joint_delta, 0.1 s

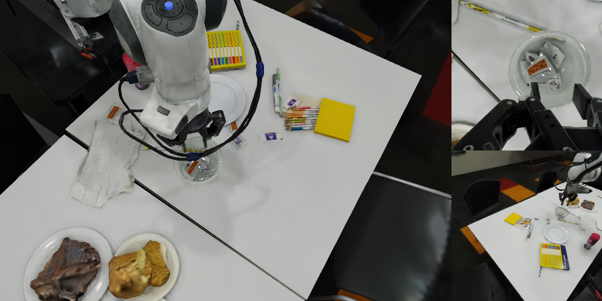R joints -16 34 1 -101 -1 135 19, 637 -175 130, -1 0 -100, 56 83 0, 42. Camera 900 -372 716, -30 35 -89, 75 66 0

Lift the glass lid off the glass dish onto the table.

R502524500503499524503499
